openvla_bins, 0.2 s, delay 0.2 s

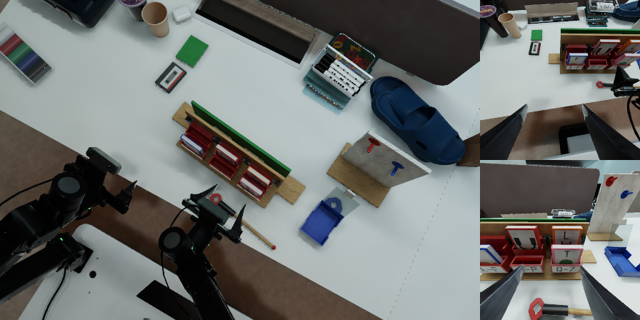R -27 94 1002, 57 -74 35, 81 57 -12, 83. L -284 31 937, 42 -42 80, 81 58 -12, 84. Camera 1126, 0 -20 -98

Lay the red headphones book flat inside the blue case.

124 120 131 134 132 127 244 128 128 128 128 128 128 248
